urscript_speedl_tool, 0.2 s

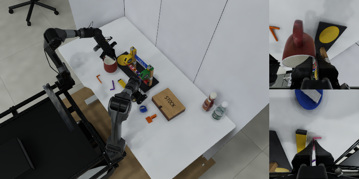R -26 1270 711, -14 99 9, -65 -2 -76, 4. L -130 1181 969, 48 85 -20, 61 -15 78, 7. Camera 1291, 0 85 52, 100 0 0

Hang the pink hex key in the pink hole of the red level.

speedl(in_tool([-0.026, 0.082, -0.051, 0.02, -0.01, 0.00]), a=5) # right
rq_move(255) # right
speedl(in_tool([0.024, 0.127, -0.039, -0.03, 0.00, -0.03]), a=5) # left
rq_move(255) # left
